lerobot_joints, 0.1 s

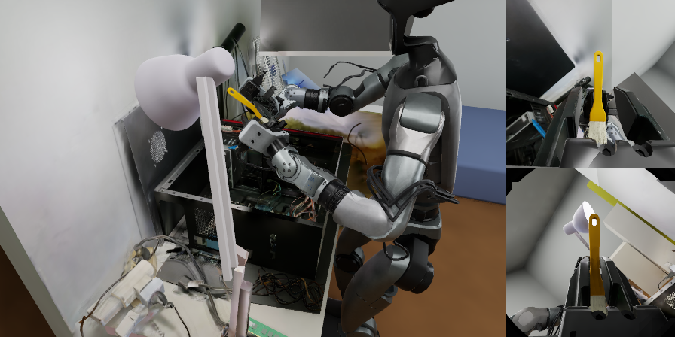R joints -68 -6 -6 45 49 49 69, 346 62 357, 12 90 42, 58 28 -76, 12. L joints -20 50 -15 -20 -105 -3 -17, 332 101 360, 75 -55 38, -59 -28 76, 37. Camera 83 745 679, 29 -77 -57, -94 -35 0
{"right_j1.pos": -67.9, "right_j2.pos": -6.3, "right_j3.pos": -6.5, "right_j4.pos": 45.4, "right_j5.pos": 49.0, "right_j6.pos": 48.8, "right_j7.pos": 69.3, "right_grip.pos": 15, "left_j1.pos": -19.6, "left_j2.pos": 49.8, "left_j3.pos": -15.1, "left_j4.pos": -19.7, "left_j5.pos": -105.0, "left_j6.pos": -2.7, "left_j7.pos": -17.1, "left_grip.pos": 45}

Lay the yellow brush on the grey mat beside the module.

{"right_j1.pos": -67.9, "right_j2.pos": -6.3, "right_j3.pos": -6.5, "right_j4.pos": 45.4, "right_j5.pos": 49.0, "right_j6.pos": 48.8, "right_j7.pos": 69.3, "right_grip.pos": 0, "left_j1.pos": -20.5, "left_j2.pos": 49.1, "left_j3.pos": -15.5, "left_j4.pos": -19.2, "left_j5.pos": -104.6, "left_j6.pos": -2.9, "left_j7.pos": -16.3, "left_grip.pos": 33}
